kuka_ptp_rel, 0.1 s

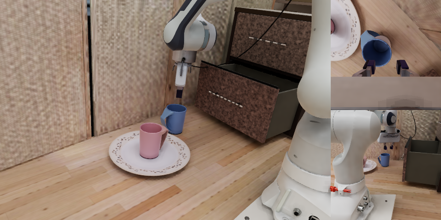R joints 3 16 -10 -128 10 140 -14, 530 -62 156, -5 5 -100, 69 -72 -7, 44. Camera -153 626 505, 68 -62 -41, -64 -76 9

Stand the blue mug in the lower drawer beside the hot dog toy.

PTP_REL {A1 -0.01, A2 0.35, A3 -0.01, A4 0.02, A5 0.16, A6 0.37, A7 0.04}
GRIP(43.5)
